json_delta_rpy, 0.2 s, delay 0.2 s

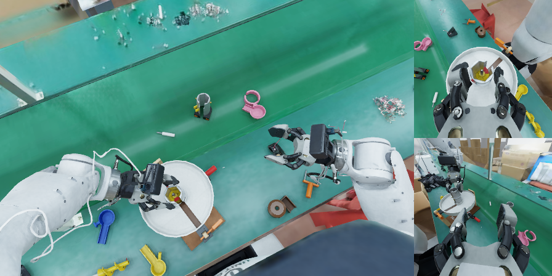R 321 -224 307, 62 78 -9, 79 -62 0, 68. L 325 56 218, -46 -74 -50, -86 52 2, 52. Camera 216 4 910, 29 -14 -95, -44 -90 0

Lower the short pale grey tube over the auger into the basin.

{"left": {"position": {"x": -0.1, "y": -0.5, "z": -5.8}, "grip": 0.10}}
